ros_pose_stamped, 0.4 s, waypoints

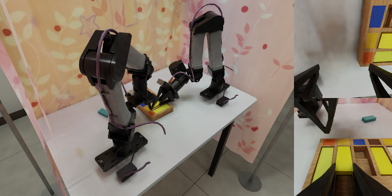R 125 -1 43, 7 89 -44, 100 -8 -1, 28. L 97 133 64, 0 -6 -100, -8 -100 6, 90. Camera -397 533 608, 61 -53 -59, -66 -75 0
right_pose: {position: {x: 0.1252, y: -0.0009, z: 0.0426}, orientation: {x: -0.626, y: -0.575, z: -0.385, w: 0.360}}
right_gripper: {position: 0.0281}
left_pose: {position: {x: 0.0969, y: 0.1326, z: 0.0644}, orientation: {x: 0.999, y: -0.038, z: 0.000, w: 0.029}}
left_gripper: {position: 0.0896}

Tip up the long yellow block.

right_pose: {position: {x: 0.1253, y: -0.0008, z: 0.0457}, orientation: {x: -0.624, y: -0.576, z: -0.388, w: 0.360}}
right_gripper: {position: 0.0429}
left_pose: {position: {x: 0.0939, y: 0.1053, z: 0.0532}, orientation: {x: 0.999, y: -0.040, z: -0.001, w: 0.028}}
